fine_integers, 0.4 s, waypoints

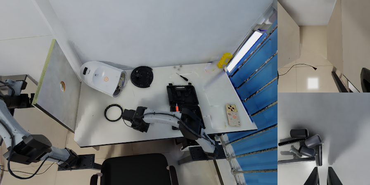R 170 -2 22, -1 -1 -100, -42 -91 1, 13. L 273 567 300, 47 -1 -88, 0 -100 1, 98. Camera -102 15 956, 51 -2 -86, -6 -100 -1
17022,-177,2230,30572,-6689,-117,1266,27281,56749,30012,30363,96,7559,9820

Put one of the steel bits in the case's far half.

17238,45,771,30495,-6753,-102,1238,27283,56748,30016,30362,96,7562,9820
